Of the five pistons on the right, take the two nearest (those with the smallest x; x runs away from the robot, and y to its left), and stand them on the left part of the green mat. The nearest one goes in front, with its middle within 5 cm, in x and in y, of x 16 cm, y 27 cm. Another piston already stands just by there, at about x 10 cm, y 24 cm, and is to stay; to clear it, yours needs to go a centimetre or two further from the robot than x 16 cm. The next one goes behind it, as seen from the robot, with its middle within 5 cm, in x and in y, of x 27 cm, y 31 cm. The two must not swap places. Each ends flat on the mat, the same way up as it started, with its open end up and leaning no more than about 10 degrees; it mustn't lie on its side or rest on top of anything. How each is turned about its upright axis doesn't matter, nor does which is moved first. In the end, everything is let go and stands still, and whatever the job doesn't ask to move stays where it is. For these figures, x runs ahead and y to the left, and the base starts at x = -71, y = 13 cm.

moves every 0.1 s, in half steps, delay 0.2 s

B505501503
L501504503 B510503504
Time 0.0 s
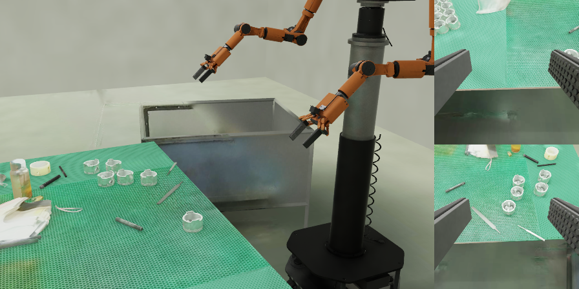C521 R473616763432567471462502593073e599574821 L561629587431567471462501593072e692577635 E500556

R498496499 L501504503 B514504505
L501502503 B518505506
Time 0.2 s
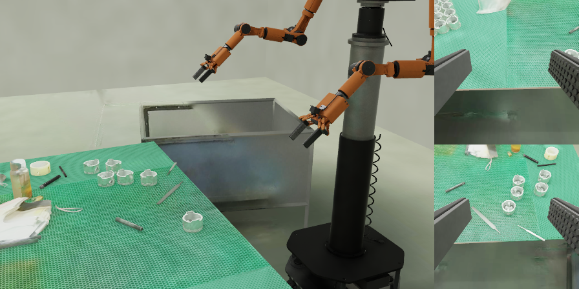C521 R473616763432567471462502593073e598574820 L561629587431567471462501593072e692577634 E500556

L502502505 B519506506
L502504505 B520506506
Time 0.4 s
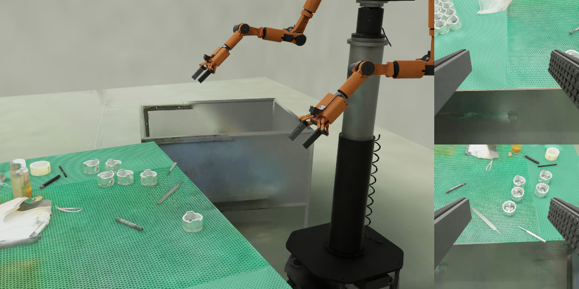C521 R471616761432567470462502592073e596574819 L560629585431567471462501592072e691577634 E500556

B520506506
B520506507
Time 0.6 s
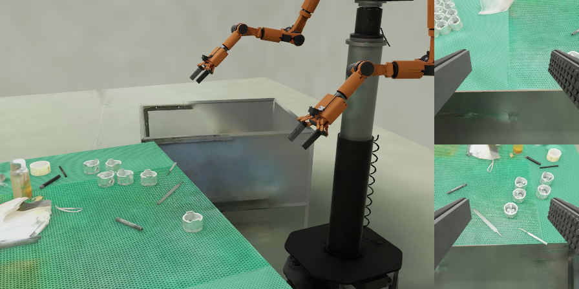C521 R469616758432567470461502592073e594574817 L559629583432567470461501592072e689577632 E500556

B519506507
B519506507
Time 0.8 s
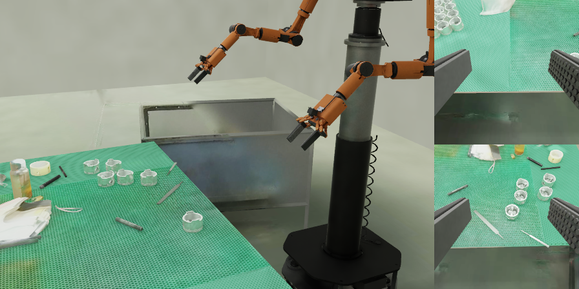C521 R467616755432567470460502592073e591574815 L558629581432567470461501592072e688577631 E500556

B519506507
B519506507
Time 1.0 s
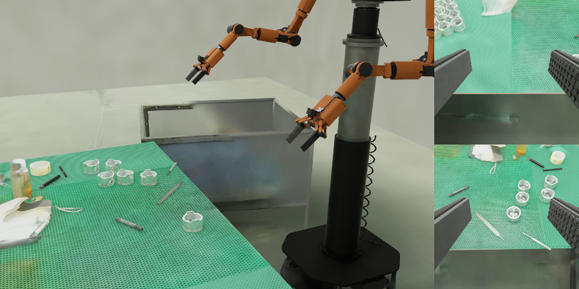C521 R465616753432567469460502592073e589574813 L557629579432567469460501592072e687577630 E500556

B520506507
B520506506
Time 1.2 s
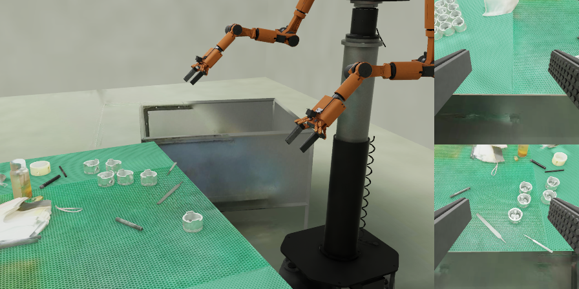C521 R463616750433567469459502591073e586574811 L556629577432567469459501591072e686577628 E500556

B520506506
B520506506
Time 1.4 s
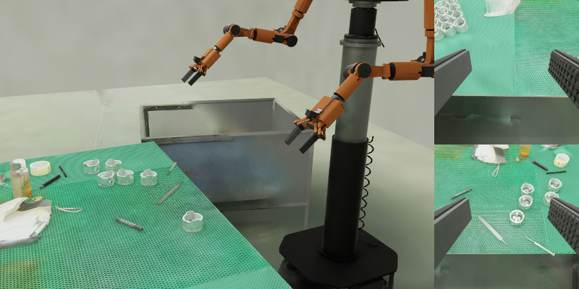C521 R461616747433567468459502591073e584574809 L555629574432567468459501591072e684577627 E500556

B519506507
B519506507
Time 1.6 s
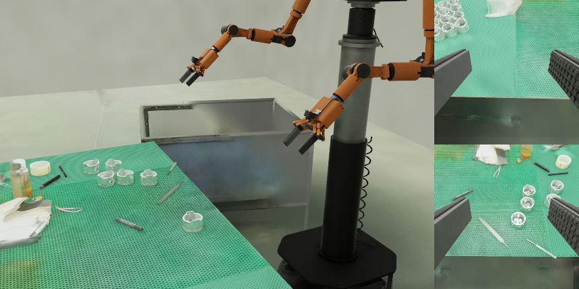C521 R458616744433567468458502591073e581574807 L554629572433567468458501591072e683577626 E500556

B519506507
B519506506
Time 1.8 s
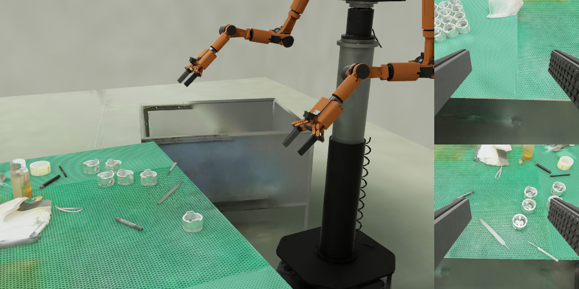C521 R456616741433567467457502590073e579574805 L553629570433567467457501590072e682577624 E500556

B520506506
B520506506
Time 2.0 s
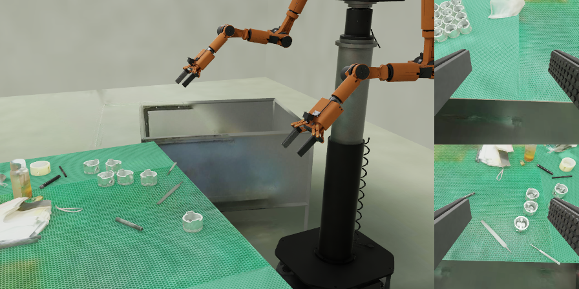C521 R454616738434567467457502590073e577574803 L552629568433567467457501590072e681577623 E500556

B520506507
B520506507
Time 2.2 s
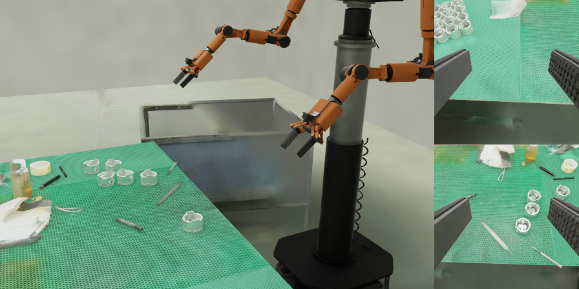C521 R453616736434567466456502590073e574574801 L551629566433567467456501590072e679577622 E500556

B519506507
B519506507
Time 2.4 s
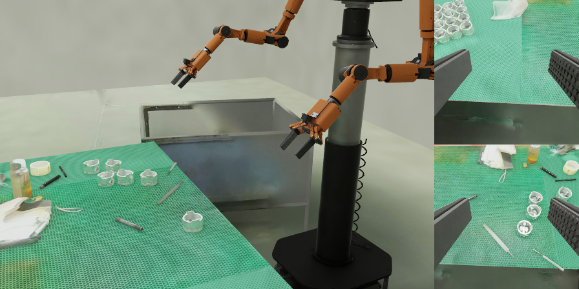C521 R450616733434567466456502590073e572574799 L551629563433567466456501590072e678577620 E500556

B519506506
B520506506
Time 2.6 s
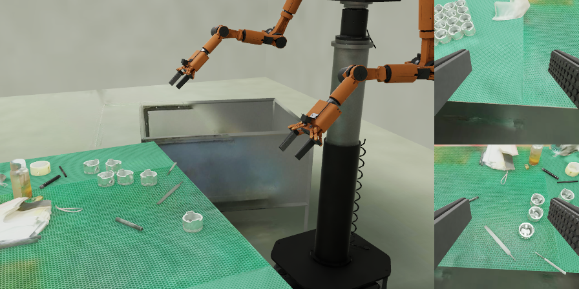C521 R449616730434567465455502589073e569574797 L550629561434567466455501589072e677577619 E500556

B520506506
B520506507
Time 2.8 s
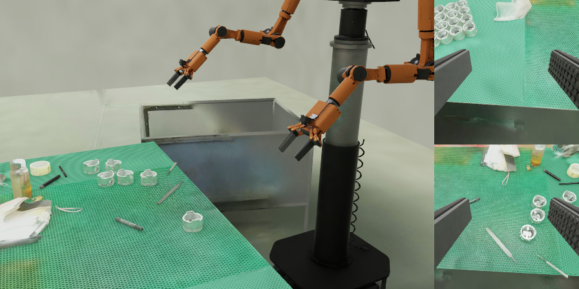C521 R447616727434567465454502589073e567574795 L549629559434567465455501589072e676577617 E500556

B520506507
B519506507
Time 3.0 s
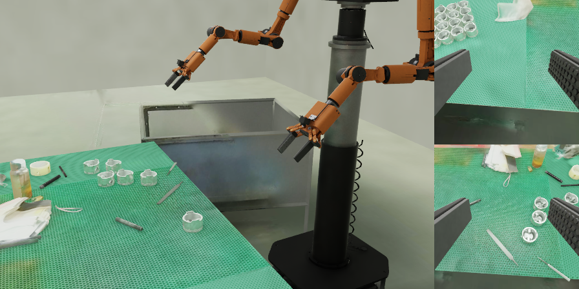C521 R445616724435567465454502589073e565574793 L548629557434567465454501589072e674577616 E500556

B519506507
B519506506
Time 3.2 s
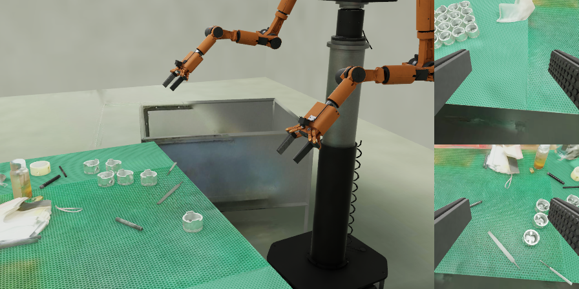C521 R443616721435567464453502588073e562574790 L547629554434567464453501588072e673577615 E500556

B520506506
B520506506
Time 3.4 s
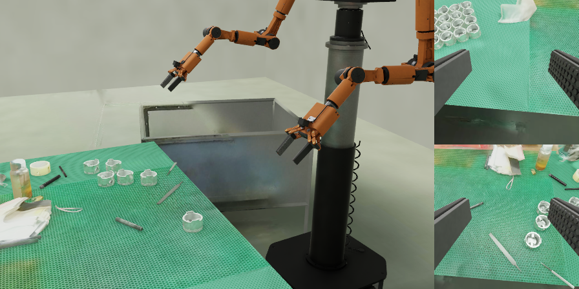C521 R441616718435567464453502588073e560574788 L547629552435567464453501588072e672577613 E500556

B520506507
B520505507
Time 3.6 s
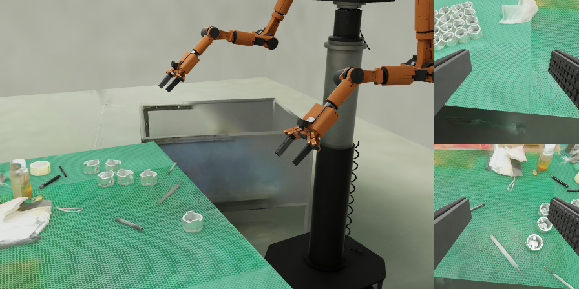C521 R439616715435567463452502588073e558574786 L546629550435567464452501588072e671577612 E500556

B520505507
B519505506
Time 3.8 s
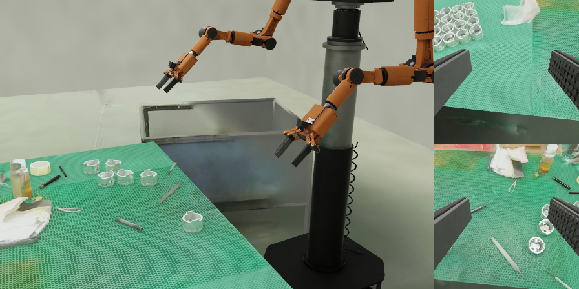C521 R437616712436567463452502587073e555574784 L545629548435567463452501587072e670577610 E500556

B519506506
B519506506
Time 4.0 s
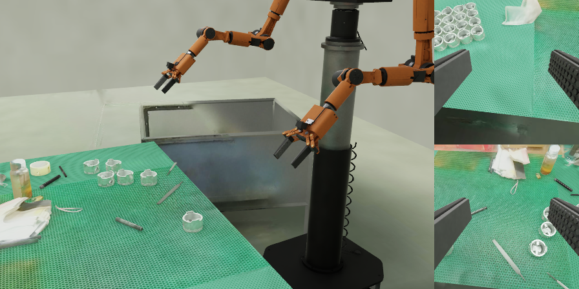C521 R435616709436567462451502587073e553574782 L544629545435567463451501587072e669577609 E500556

B520506507
B520506507
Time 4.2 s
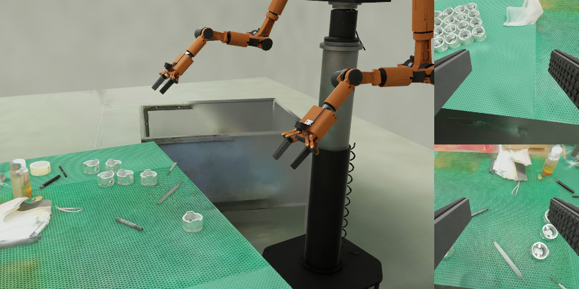C521 R434616707436567462450502587073e551574780 L544629543436567462450501587072e667577608 E500556

B520506507
B520506507
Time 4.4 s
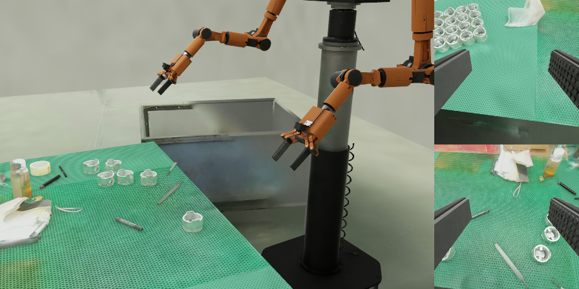C521 R432616703436567462450502586073e549574778 L543629541436567462450501587072e666577606 E500556

B520506506
B519506506
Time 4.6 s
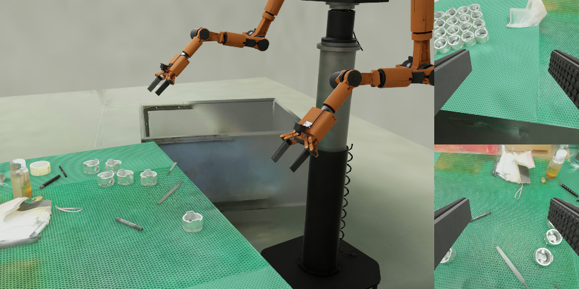C521 R430616700437567461449502586073e546574775 L542629539436567461449501586072e665577605 E500556

B519506506
B519506506
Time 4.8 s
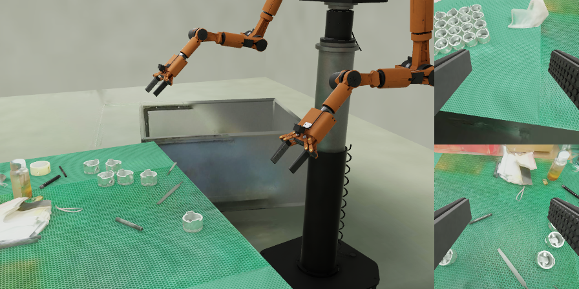C521 R428616697437567461449502586073e544574773 L541629536436567461449501586072e664577603 E500556

B520506507
B520506507
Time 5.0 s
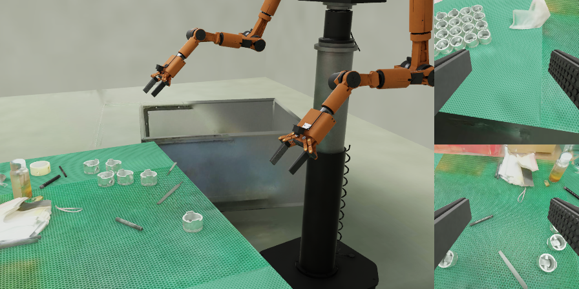C521 R427616695437567460448502586073e542574771 L541629534437567461448501586072e663577602 E500556

B520506507
B520506507
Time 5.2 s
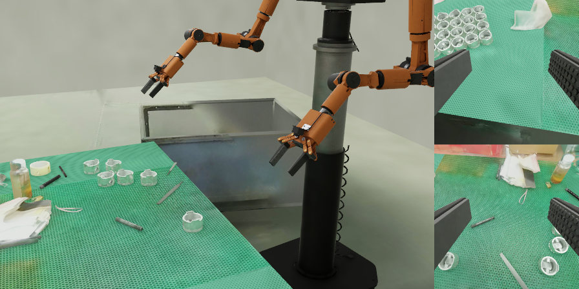C521 R425616691437567460448502585073e540574768 L540629532437567460448501585072e662577600 E500556

B520505507
B520505506
